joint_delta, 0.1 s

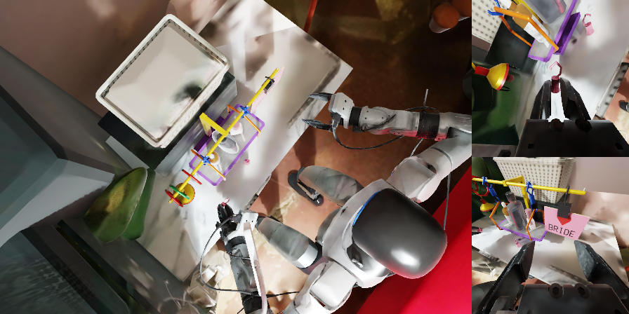R joints 26 -67 2 -37 57 3 -6, 258 -184 193, 87 35 -35, 37 -93 0, 60. L joints -4 69 -40 -13 -6 0 5, 275 155 78, 76 -43 -49, -65 -43 -63, 11. Camera 246 141 1170, 8 -11 -99, -78 -63 0

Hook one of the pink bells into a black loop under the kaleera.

R500500500500500500500501 L529468525486427516541489
